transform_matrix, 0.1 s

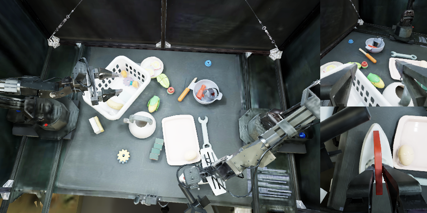R -209 -176 131, -10 28 -96, 95 31 -1, 9. L 89 151 247, 29 -94 -16, -94 -31 12, 61. Camera -249 -24 942, 34 2 -94, 6 -100 0
right matrix: -0.293 0.951 -0.095 -0.209 0.910 0.309 0.277 -0.176 0.293 -0.006 -0.956 0.131; gripper: 0.009
left matrix: 0.164 -0.944 0.286 0.089 -0.117 -0.307 -0.945 0.151 0.980 0.121 -0.161 0.247; gripper: 0.061

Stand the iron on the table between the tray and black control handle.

right matrix: -0.427 0.894 -0.138 -0.238 0.847 0.449 0.284 -0.177 0.316 0.004 -0.949 0.110; gripper: 0.000
left matrix: 0.163 -0.944 0.286 0.089 -0.118 -0.307 -0.944 0.151 0.979 0.120 -0.162 0.247
